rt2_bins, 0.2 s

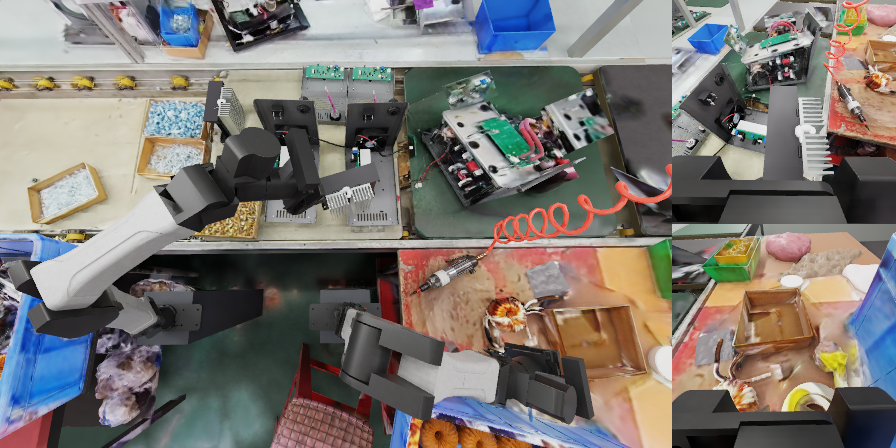R -89 -667 163, 1 -83 -55, -100 0 -1, 37. L 279 -188 314, 24 -78 -58, -96 -27 -4, 36. Camera 82 -227 853, 23 0 -97, -1 -100 0

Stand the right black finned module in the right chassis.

0 128 128 128 128 128 128 128 138 111 116 130 128 118 255
